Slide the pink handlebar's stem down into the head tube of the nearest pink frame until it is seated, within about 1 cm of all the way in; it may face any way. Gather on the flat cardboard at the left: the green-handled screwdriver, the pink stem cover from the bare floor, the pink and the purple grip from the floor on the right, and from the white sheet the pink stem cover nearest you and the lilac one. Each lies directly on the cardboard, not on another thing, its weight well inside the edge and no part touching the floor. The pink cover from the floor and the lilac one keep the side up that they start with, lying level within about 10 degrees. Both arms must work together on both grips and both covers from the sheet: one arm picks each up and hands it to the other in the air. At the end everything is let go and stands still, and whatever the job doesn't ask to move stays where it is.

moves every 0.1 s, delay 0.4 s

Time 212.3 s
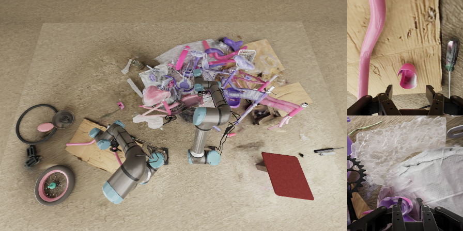C575 R590805396543589485409542494032 L392795250542584465564501577069

R499499500500500500486
R499499500500500500486
hold
hold
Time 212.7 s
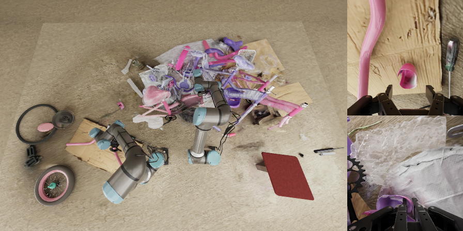C575 R590805396543589485410542494014 L392795250542584465564501577069

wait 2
R498495502
R495490502
R493485503
R492482503
R491480503
R490479503
R490479503
R490479503
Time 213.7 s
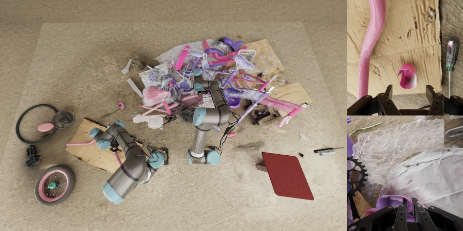C575 R589802396543589485410542494013 L392795250542584465564501577069

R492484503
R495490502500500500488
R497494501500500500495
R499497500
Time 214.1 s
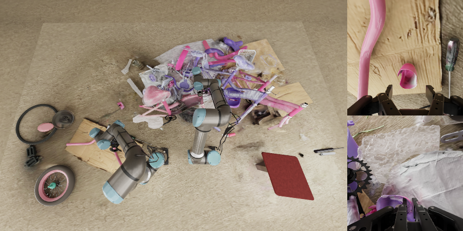C575 R586797397543589485410542494012 L392795250542584465564501577069

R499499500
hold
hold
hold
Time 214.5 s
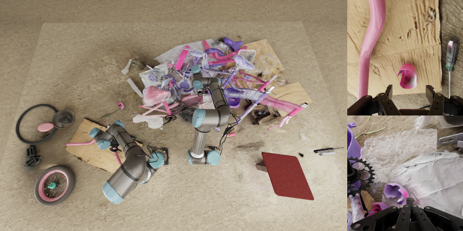C575 R585794397543589485410542494000 L392795250542584465564501577069

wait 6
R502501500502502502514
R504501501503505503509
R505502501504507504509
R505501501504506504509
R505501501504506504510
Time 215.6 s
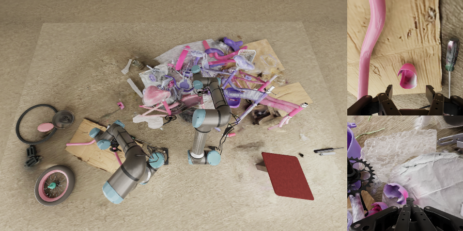C575 R585794397543589486410542494000 L392795250542584465564501577069

R504501500504506504513
R504501500504506504513
R504501500504506504513
R504501500504506504500
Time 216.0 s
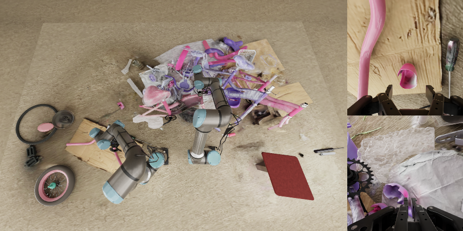C575 R586795398539591487408539500009 L392795250542584465564501577069

R504502501504506504500
R504502501504506504500
R504501500503505503500
R504501500503505503510
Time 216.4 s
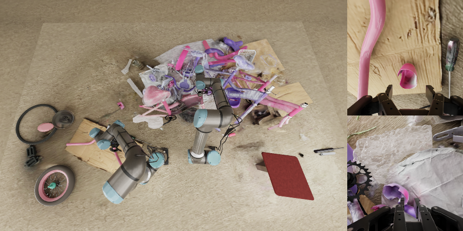C575 R587795398535593488407536506022 L392795250542584465564501577069

R504501500503505503510
R504501500503505503510
R504501501503505503510
R504501501503505503500
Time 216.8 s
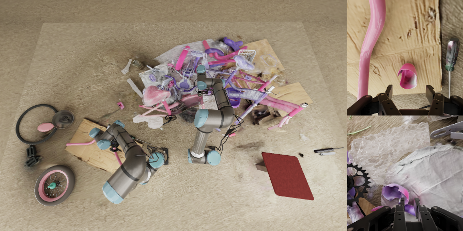C575 R588795398532594489406533511022 L392795250542584465564501577069

R503501500503505503500
R503501500502504502500
R502501500501502501500
hold
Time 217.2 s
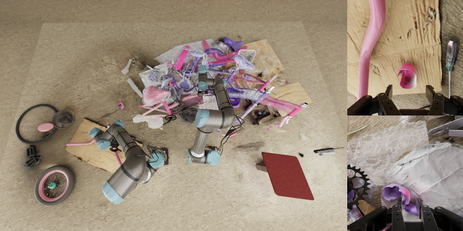C575 R588795398529595490406530516032 L392795250542584465564501577069

hold
hold
hold
R501504499
